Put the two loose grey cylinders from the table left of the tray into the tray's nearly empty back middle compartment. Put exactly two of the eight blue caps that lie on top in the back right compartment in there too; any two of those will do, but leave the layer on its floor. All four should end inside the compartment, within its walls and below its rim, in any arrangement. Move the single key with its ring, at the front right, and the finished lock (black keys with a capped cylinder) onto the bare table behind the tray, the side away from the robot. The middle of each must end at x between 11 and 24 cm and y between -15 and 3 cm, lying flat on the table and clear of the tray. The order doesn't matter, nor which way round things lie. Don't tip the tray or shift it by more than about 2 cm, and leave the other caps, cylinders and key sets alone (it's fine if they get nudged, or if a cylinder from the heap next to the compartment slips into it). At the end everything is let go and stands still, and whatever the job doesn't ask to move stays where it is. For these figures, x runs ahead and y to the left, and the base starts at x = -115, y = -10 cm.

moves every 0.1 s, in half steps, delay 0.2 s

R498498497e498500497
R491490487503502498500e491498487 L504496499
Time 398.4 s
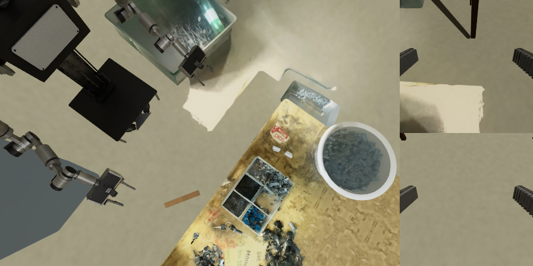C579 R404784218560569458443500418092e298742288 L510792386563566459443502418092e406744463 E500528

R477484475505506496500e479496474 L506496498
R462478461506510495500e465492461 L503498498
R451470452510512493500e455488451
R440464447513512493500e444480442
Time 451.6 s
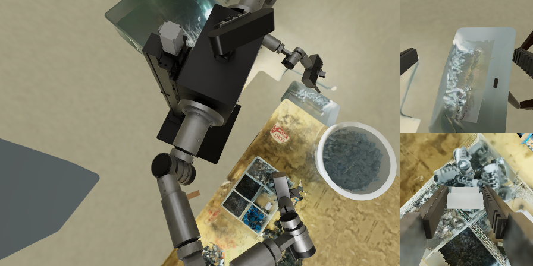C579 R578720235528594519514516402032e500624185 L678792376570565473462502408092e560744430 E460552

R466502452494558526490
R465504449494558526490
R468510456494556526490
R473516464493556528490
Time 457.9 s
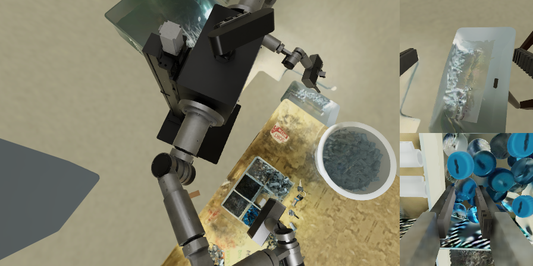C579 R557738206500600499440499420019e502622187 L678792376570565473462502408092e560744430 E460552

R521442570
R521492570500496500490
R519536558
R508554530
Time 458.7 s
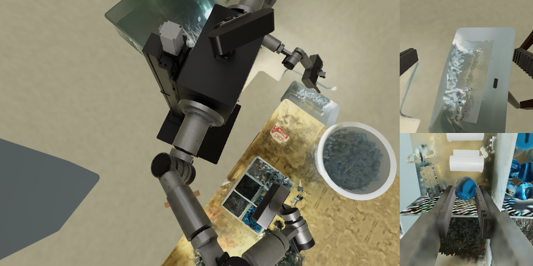C579 R561737221500600500441500419019e510620192 L678792376570565472462502408092e560744430 E460552

R500506500
hold
hold
hold
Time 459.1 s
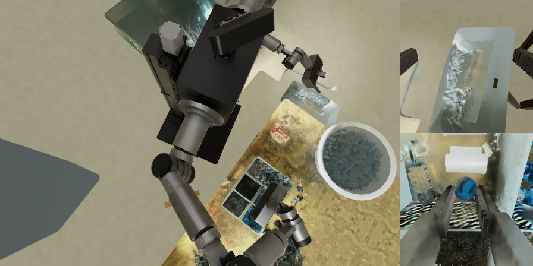C579 R560741221500600500441500419019e512622192 L678792376570565472462502408092e560744430 E460552

hold
R500500500500500500514
R500500500500500500510
R500498500500500500506
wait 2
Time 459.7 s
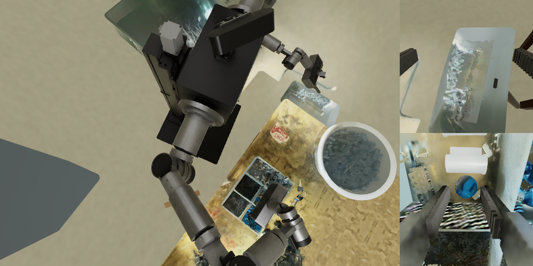C579 R561741221500600500441500419029e512621192 L678792376570565472462502408092e560744430 E460552

hold
R500470500
R500440500
R502440501500530500500
R500454500500560500500
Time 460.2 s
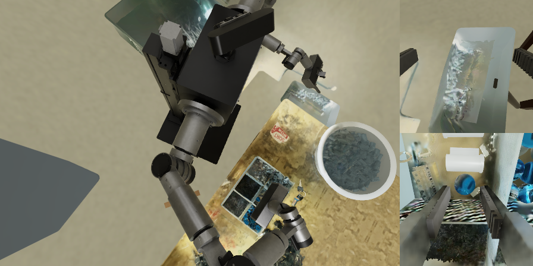C579 R560737221499600499441499419029e511620193 L678792376570565472462502408092e560744430 E460552

R500464496500568500500
R503472490500568500500
R501480480500568500500
R501486471500568500500
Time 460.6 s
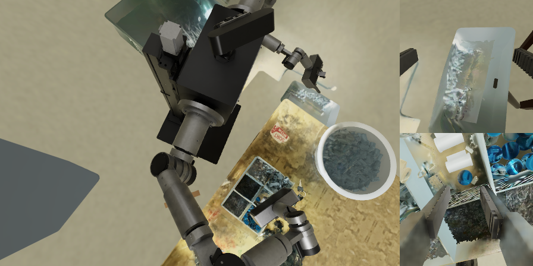C579 R561727220500600500413500451029e506614195 L678792376570565472462502408092e560744430 E460552

R502494463500568500500
R503498462500568500500
R503498462500568500500
R504498460500570500500
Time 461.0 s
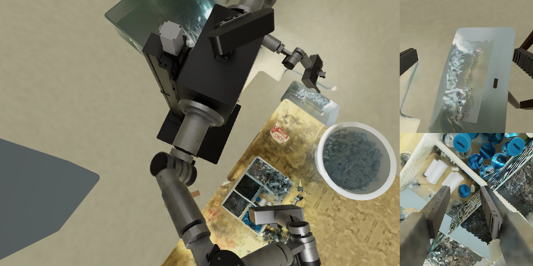C579 R561725214499600500400499501029e504611196 L678792376570565472462502408092e560744430 E460552

R502500459500568500500
R501500461500568500500
R502500479500538500500
R500500496500508500500
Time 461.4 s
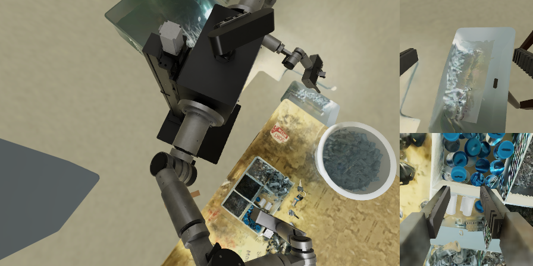C579 R561725205500600501414499551029e503610196 L678792376570565472462502408092e560744430 E460552

hold
hold
R502520501
R504542502498498499500
R504542502
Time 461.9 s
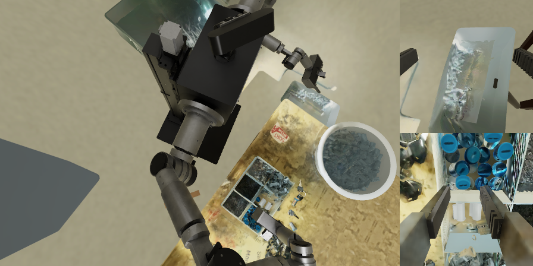C579 R562726203500600501420500560029e503610196 L678792376570565472462502408092e560744430 E460552

R502534501
R502530501
R502530501
R502528501
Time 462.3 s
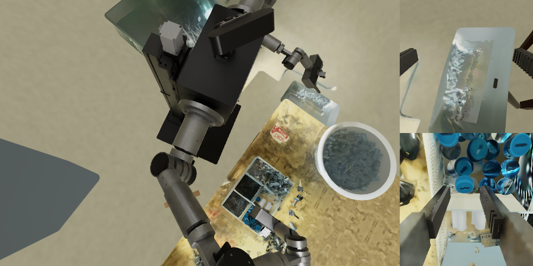C579 R563733204500600500419500559029e507613196 L678792376570565472462502408092e560744430 E460552

R500524500
R500514500
R500504500
hold
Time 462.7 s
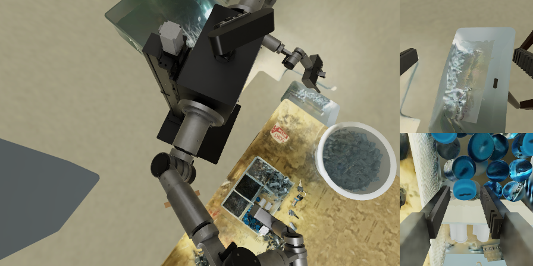C579 R563739204500600500419500559029e510615195 L678792376570565472462502408092e560744430 E460552

hold
R500500500500500500471
R500500500500500500471
R498500499500500500481
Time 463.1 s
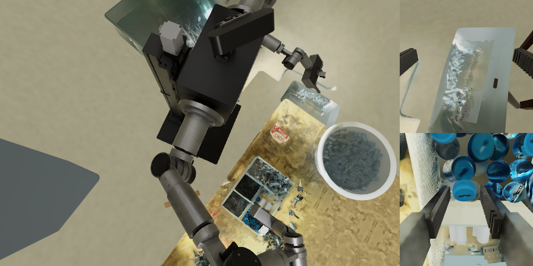C579 R563739204500600500419500559024e510616195 L678792376570565472462502408092e560744430 E460552

R500500500500500500481
R500500500500500500481
R497472501
R496442500
R499434530
R498440564
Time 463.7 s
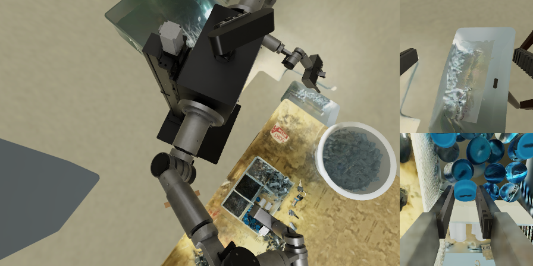C579 R562735204500600499419500559020e509614196 L678792376570565472462502408092e560744430 E460552

R501478576500500500490
R503514577
R500540547
R500552513
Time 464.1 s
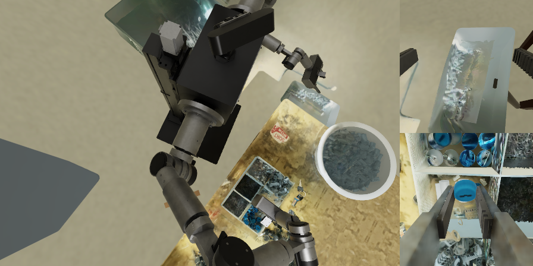C579 R562727216500600500420500560020e508608201 L678792375570565472462502408092e560744430 E460552

R497546501
R499536502
R500518500
R500506500
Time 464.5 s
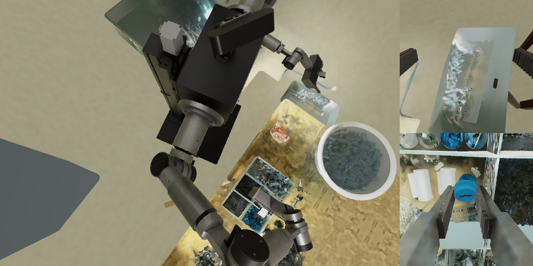C579 R562736221500600500420500559020e514610203 L678792376570565472462502408092e560744430 E460552

hold
hold
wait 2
R500500500500502500514
R500500500500502500506
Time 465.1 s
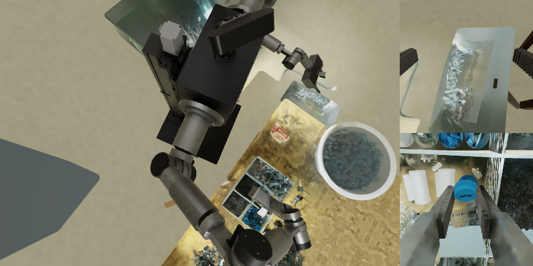C579 R562738221500600500419500559020e515611203 L678792376570565472462502408092e560744430 E460552

hold
hold
hold
hold
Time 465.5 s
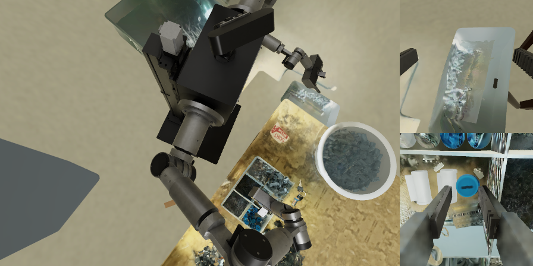C579 R563738220500600500420500560026e515611203 L678792376570565472462502408092e560744430 E460552

hold
R498472499
R500446500
R510422498
R517406497
R529412496
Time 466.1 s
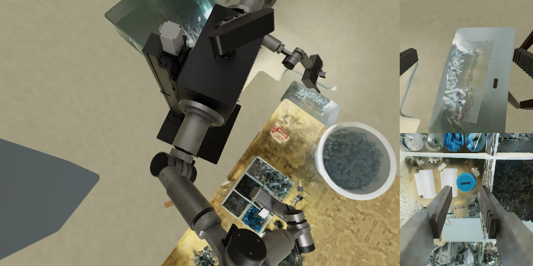C579 R562731220500600499420500560025e512608204 L678792376570565472462502408092e560744430 E460552

R536424495
R531440495
R527450495
R514474498
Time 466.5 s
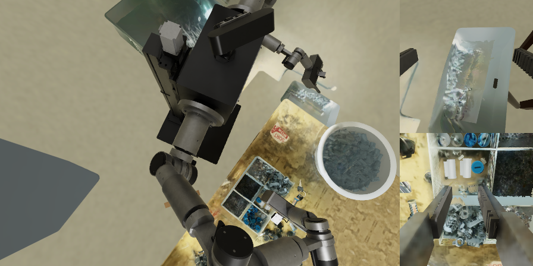C579 R568713219500600500420500560025e508604206 L678792376570565472462502408092e560744430 E460552

R504492500
hold
hold
hold
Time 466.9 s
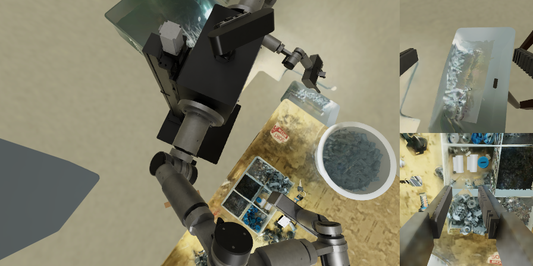C579 R571708218500600499420501560025e508603207 L678792376570565472462502408092e560744430 E460552

hold
hold
hold
hold
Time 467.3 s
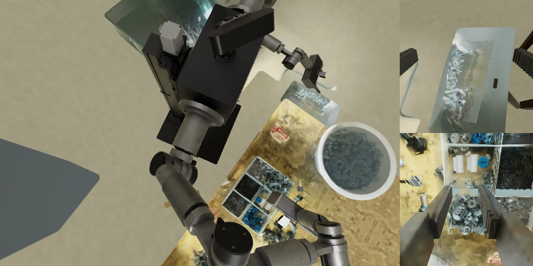C579 R571708218500600500420501560025e508603207 L678792376570565472462502408092e560744430 E460552

hold
hold
hold
hold
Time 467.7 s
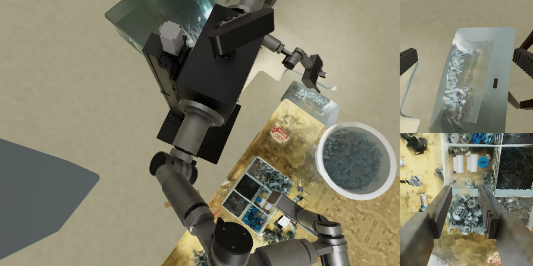C579 R571708218500600500420501560025e508603207 L678792376570565472462502408092e560744430 E460552

hold
hold
hold
hold
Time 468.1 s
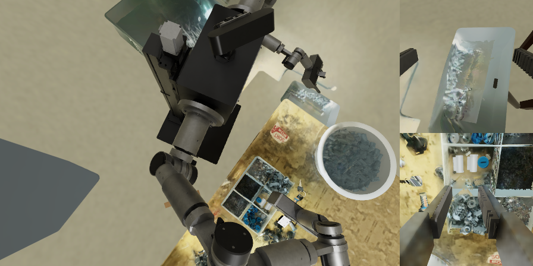C579 R571708218500600500420501560025e508603207 L678792376570565472462502408092e560744430 E460552

done
